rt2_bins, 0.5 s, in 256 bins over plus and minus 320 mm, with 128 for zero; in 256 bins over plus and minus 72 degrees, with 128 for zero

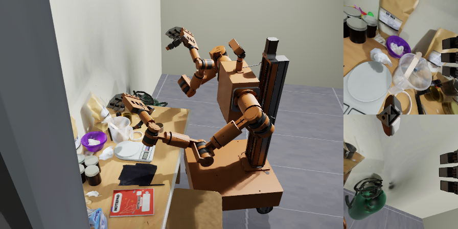R 379 -403 416, 77 -3 -64, 33 87 36, 114, tips -129 -30 147, -227 -162 111, -203 -195 109, -175 -220 96. L 676 145 173, 34 22 -91, 91 -33 26, 121, tips -132 38 143, -218 179 106, -192 209 104, -162 233 93. Camera 580 1623 1223, -9 -82 -56, -99 10 0

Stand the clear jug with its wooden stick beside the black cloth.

0 128 128 128 128 128 128 0 128 128 128 128 128 128 128 128 128 128 128 128 129 125 123 134 129 127 0 128 128 128 128 128 128 128 128 128 128 128 128
